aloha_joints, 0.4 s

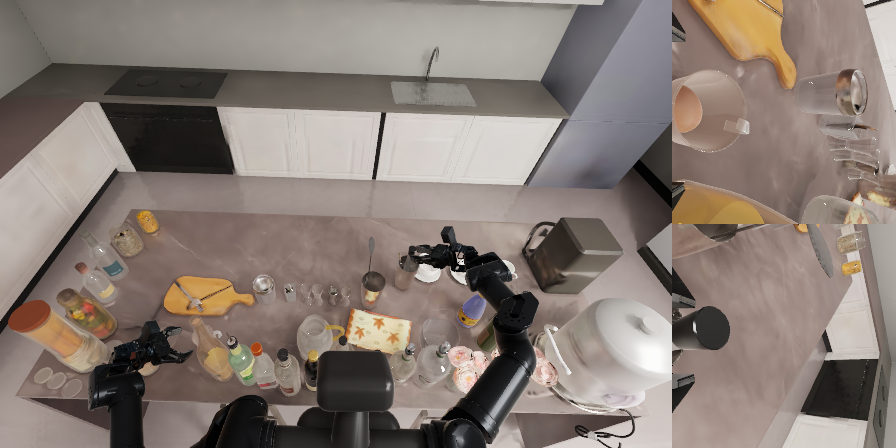R joints 84 -133 -59 -55 -90 0 50, 653 -281 227, 46 75 -47, 83 -55 -7, 48. L joints 29 50 41 -85 21 6 -81, 329 542 112, 53 -63 -57, -77 -64 -1, 92. Camera -115 47 1241, 67 -1 -74, 2 -100 3
[0.511, 0.875, 0.711, -1.477, 0.371, 0.097, -1.416, 0.87, 1.467, -2.329, -1.022, -0.966, -1.573, 0.001, 0.865, 0.45]

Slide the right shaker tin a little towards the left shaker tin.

[0.511, 0.875, 0.711, -1.477, 0.371, 0.097, -1.416, 0.87, 1.303, -2.178, -1.003, -1.079, -1.520, 0.098, 0.937, 0.51]
